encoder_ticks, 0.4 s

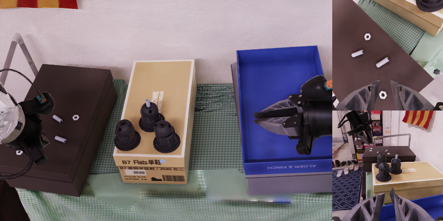R joints 7 -51 -15 -69 82 3 51, 552 -2 213, 17 93 -34, 98 -18 -1, 15. L joints -54 -55 91 -74 -85 14 -42, 539 423 165, 40 -4 -92, -74 -60 -30, 20. Camera -2 3 957, 61 18 -78, 11 -98 -14
2122,1468,1878,1263,2985,2084,2623,15,1432,1417,3087,1211,1078,2209,1566,20

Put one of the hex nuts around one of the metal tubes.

2122,1468,1878,1263,2985,2084,2623,15,1462,1473,3082,1293,985,2283,1512,21
